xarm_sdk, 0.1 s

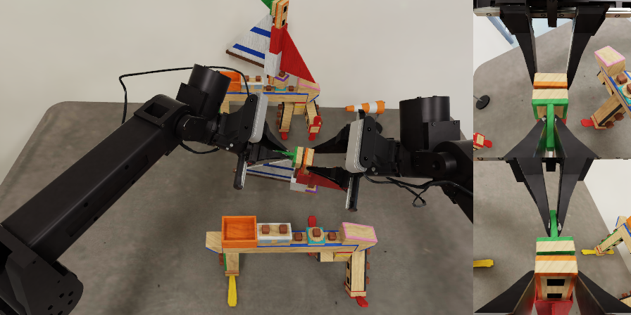R 371 -128 283, 39 77 -50, 90 -21 38, 31. L 381 -73 286, 4 -89 -46, -91 16 -38, 5. Camera 6 11 716, 65 0 -76, 2 -100 1
right.set_servo_cartesian([371.2, -128.3, 283.4, 143.1, -50.9, 107.5])
right.set_gripper_position(300)
left.set_servo_cartesian([380.9, -73.2, 286.2, -140.3, -53.2, -133.6])
left.set_gripper_position(50)

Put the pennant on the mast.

right.set_servo_cartesian([365.5, -118.1, 288.0, 142.4, -53.2, 110.4])
right.set_gripper_position(0)
left.set_servo_cartesian([368.9, -86.1, 290.9, -138.4, -55.0, -140.1])
left.set_gripper_position(0)
